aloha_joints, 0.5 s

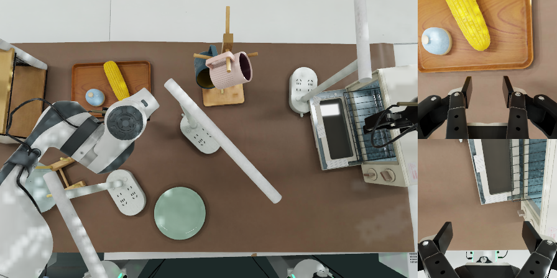R joints 2 2 -6 -92 -1 86 -1, 534 -440 304, -15 0 -99, -2 -100 0, 88. L joints -17 13 -8 -111 33 130 -36, 628 267 104, 26 32 -91, -5 -94 -34, 44. Camera 456 -6 864, 11 0 -99, -1 -100 0
[-0.295, 0.234, -0.142, -1.939, 0.576, 2.265, -0.623, 0.50, 0.028, 0.038, -0.098, -1.611, -0.022, 1.504, -0.023, 1.00]

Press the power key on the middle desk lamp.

[-0.387, 0.118, -0.197, -2.105, 0.783, 2.260, -0.674, 0.16, 0.028, 0.038, -0.098, -1.611, -0.022, 1.504, -0.023, 1.00]
